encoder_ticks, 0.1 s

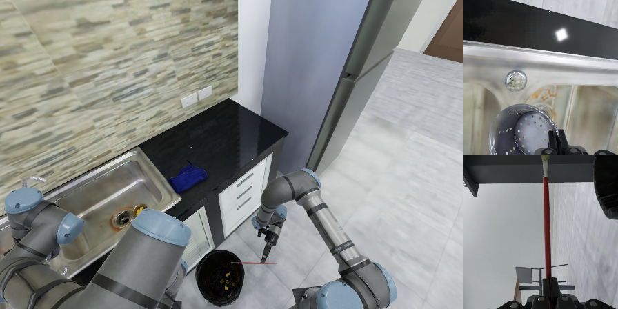R joints -74 -174 -88 -98 138 -90, 264 -161 -385, -85 53 0, -1 -1 -100, 5. L joints -24 -77 -124 -48 110 202, 223 701 132, -18 45 -88, -69 58 44, 6. Camera -53 5 872, 68 -3 -73, -8 -100 -3
1201,67,1042,938,3615,1027,5,1773,1174,633,1506,3300,4349,6

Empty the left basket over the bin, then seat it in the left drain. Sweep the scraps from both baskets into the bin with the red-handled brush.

1201,67,1042,938,3615,1027,0,1805,1166,642,1514,3289,4370,0
